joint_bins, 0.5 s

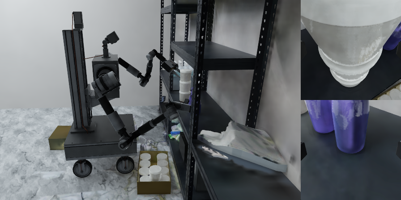R joints 118 -74 -63 -98 66 93 -48, 566 -374 658, 67 66 -34, 71 -71 1, 82. L joints -143 -97 145 -109 -16 94 -37, 590 -2 795, 66 -47 -59, -58 -82 0, 82. Camera 91 -1766 1241, 13 93 -34, 99 -14 0

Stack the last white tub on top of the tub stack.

128 128 128 128 128 128 128 255 135 139 127 91 120 147 127 255
